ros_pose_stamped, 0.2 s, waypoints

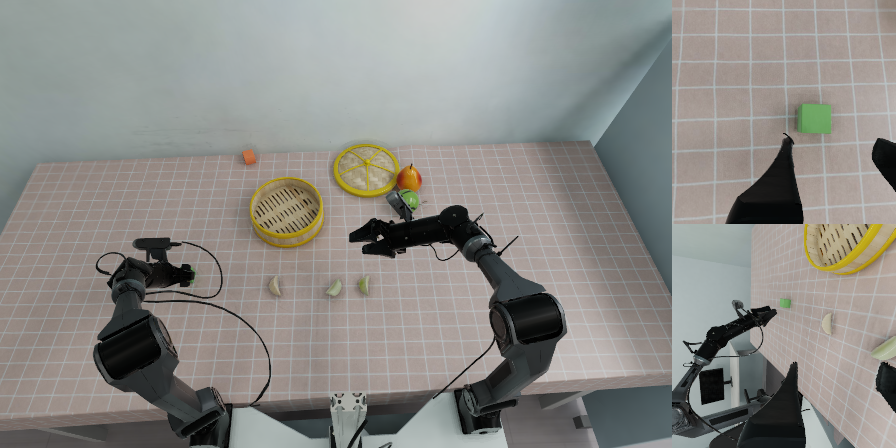R 326 -60 218, 14 87 -47, 5 -48 -87, 67. L 340 414 85, 46 -6 -88, -9 -100 2, 68. Camera -159 10 1023, 56 -1 -83, -5 -100 -2
right_pose: {position: {x: 0.3258, y: -0.0600, z: 0.2176}, orientation: {x: -0.858, y: 0.012, z: -0.073, w: 0.508}}
right_gripper: {position: 0.0669}
left_pose: {position: {x: 0.3403, y: 0.4137, z: 0.0849}, orientation: {x: 0.970, y: -0.039, z: 0.239, w: 0.022}}
left_gripper: {position: 0.0681}

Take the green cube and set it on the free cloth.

right_pose: {position: {x: 0.3260, y: -0.0599, z: 0.2175}, orientation: {x: -0.859, y: 0.009, z: -0.070, w: 0.508}}
right_gripper: {position: 0.0681}
left_pose: {position: {x: 0.3383, y: 0.4158, z: 0.1037}, orientation: {x: 0.968, y: -0.035, z: 0.247, w: 0.018}}
left_gripper: {position: 0.0676}
